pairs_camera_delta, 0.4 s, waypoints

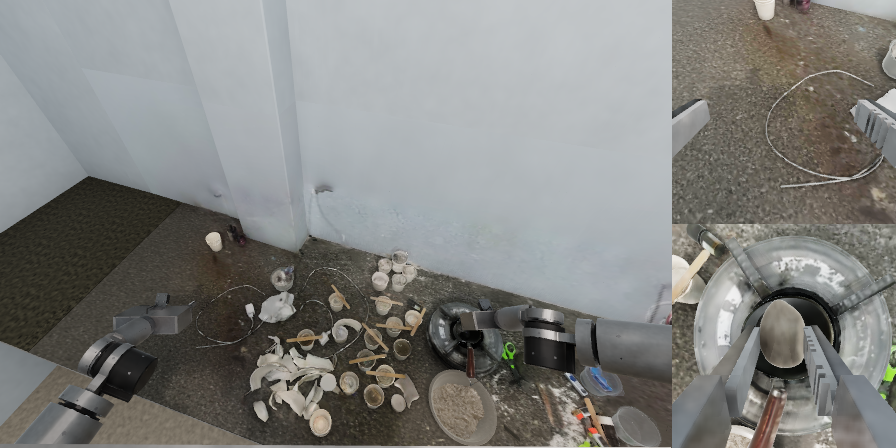R 401 283 845, -3 35 94, 100 -4 4, 22. L -445 227 821, -3 -5 100, 100 0 3, 77. Base. Camera 956, 0 -71 -71

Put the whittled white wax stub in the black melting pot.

R: position x=+4 y=+8 z=+12 grip=-22 | L: position x=+0 y=+0 z=+0 rotation rx=+0.0 ry=+0.0 rz=+0.1 | base forward=+0 left=+0 turn_left=+0.0
